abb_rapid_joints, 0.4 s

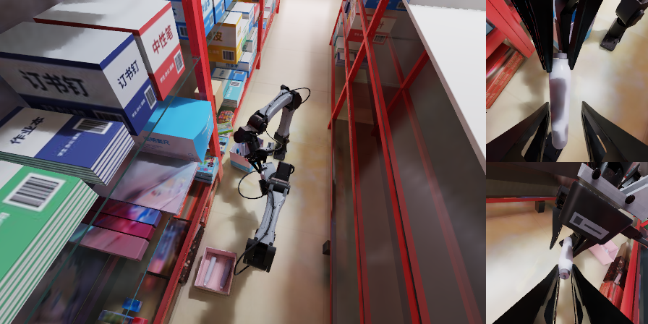R joints 58 85 74 -44 -51 -76, 75 47 249, -47 72 -51, 60 68 41, 20. L joints -96 54 58 -64 -22 -32, 41 95 214, 33 -51 -79, -85 -53 -1, 48. Camera 20 654 1130, 14 -58 -80, -97 -23 0
T_ROB_R: MoveAbsJ [57.8,85.1,73.7,-43.6,-51.5,-76.2], vmax, fine, tool0;
T_ROB_R: g_MoveTo 20.0;
T_ROB_L: MoveAbsJ [-96.0,53.7,58.0,-63.6,-22.3,-31.5], vmax, fine, tool0;
T_ROB_L: g_MoveTo 47.6;

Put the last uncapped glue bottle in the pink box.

T_ROB_R: g_MoveTo 14.4;
T_ROB_L: MoveAbsJ [-95.1,53.4,58.1,-63.6,-22.5,-31.6], vmax, fine, tool0;
T_ROB_L: g_MoveTo 47.2;
